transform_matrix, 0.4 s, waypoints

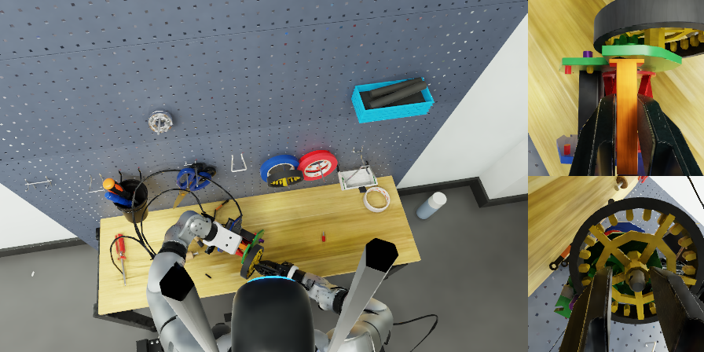R 233 11 88, 42 87 -24, -44 43 79, 26. L 287 70 115, -11 -62 -78, -85 47 -26, 13. Camera 6 17 1128, 43 -3 -90, -4 -100 1
right matrix: -0.791 -0.443 0.422 0.233 0.227 0.428 0.875 0.011 -0.569 0.788 -0.237 0.088; gripper: 0.026
left matrix: -0.524 -0.845 -0.105 0.287 -0.631 0.468 -0.619 0.070 0.573 -0.258 -0.778 0.115; gripper: 0.013

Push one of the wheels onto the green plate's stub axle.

right matrix: -0.787 -0.445 0.426 0.223 0.236 0.421 0.876 -0.011 -0.569 0.790 -0.226 0.096
left matrix: -0.525 -0.845 -0.107 0.287 -0.627 0.468 -0.622 0.068 0.576 -0.260 -0.775 0.115; gripper: 0.000
